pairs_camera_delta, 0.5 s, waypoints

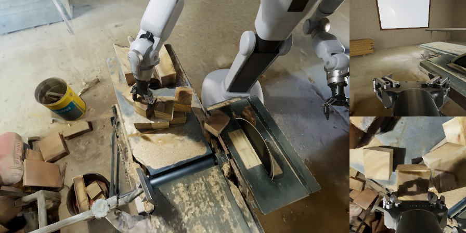R -156 -50 908, -14 63 76, 83 50 -25, 77. L 775 23 889, -12 97 -19, -99 -11 9, 102. Camera 918, 0 -45 -89

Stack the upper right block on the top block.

R: position x=-14 y=-10 z=-24 rotation rx=-0.3 ry=+0.0 rz=+0.2 grip=-14
